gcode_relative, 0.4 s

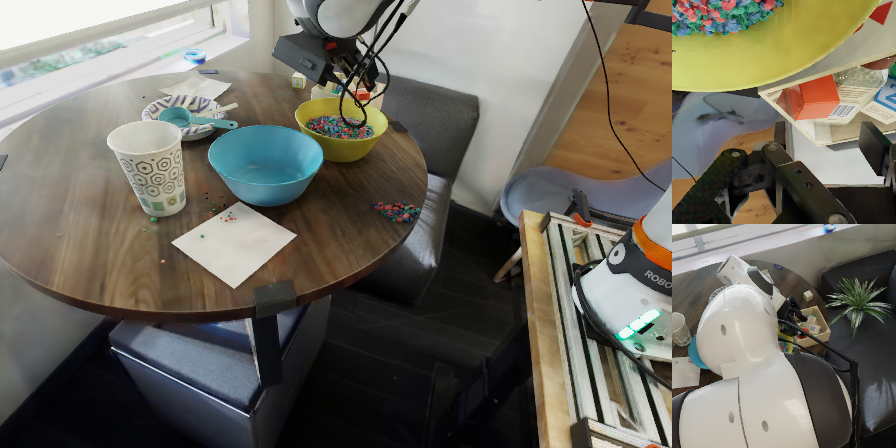R 558 -230 92, -30 -58 -76, 87 -49 3, 59. Camera 372 517 365, 19 -72 -67, -93 -34 10

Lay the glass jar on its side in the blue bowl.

G91 G1 X-0.4 Y-9.2 Z-1.5 A11.3 B-7.7 C-8.6 S58.4
